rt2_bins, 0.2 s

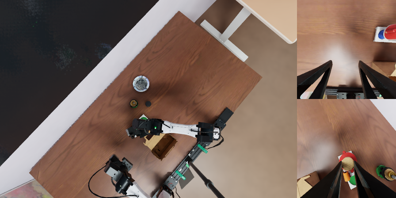R 404 89 142, 29 54 -79, 90 -45 2, 28. L 328 283 183, 24 0 -97, -1 -100 -1, 60. Camera 358 -5 1345, 10 -9 -99, -75 -66 -1

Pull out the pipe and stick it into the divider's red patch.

0 128 128 126 127 130 128 210 128 128 128 128 128 128 94
